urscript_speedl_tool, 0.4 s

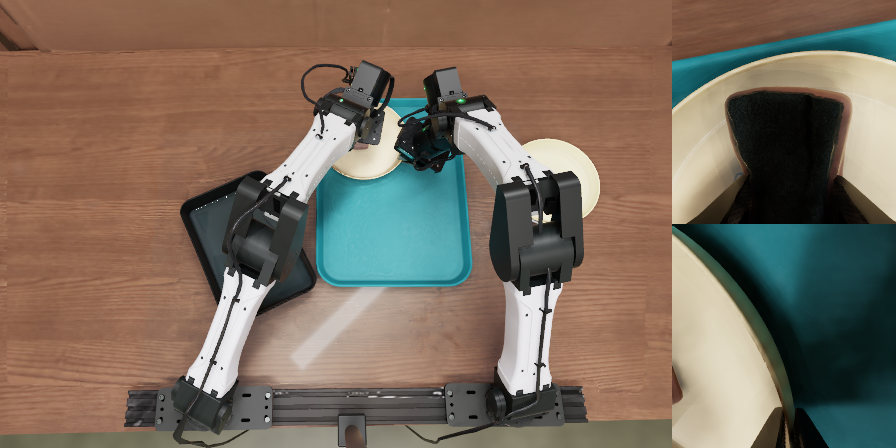R 129 874 427, -36 92 16, 82 39 -43, 6. L 43 872 497, 12 88 46, 98 -2 -21, 36. Camera 900, -1 95 31, 100 1 0

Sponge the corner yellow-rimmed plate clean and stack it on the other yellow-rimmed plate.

speedl(in_tool([0.000, 0.000, 0.000, 0.00, 0.00, 0.00]), a=5) # right
rq_move(255) # right
speedl(in_tool([-0.073, 0.012, -0.034, -0.01, 0.22, -0.01]), a=5) # left
rq_move(255) # left
